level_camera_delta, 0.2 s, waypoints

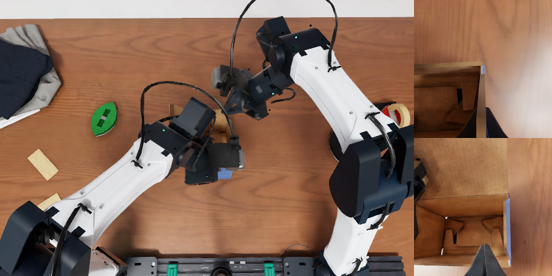R 47 628 296, -66 73 -17, -3 20 98, 0. L 23 693 173, 48 88 -2, 1 -3 -100, 2. Camera 795, 0 94 34, 100 0 0

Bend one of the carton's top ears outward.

R486522498499500499500 L497503500499499502498
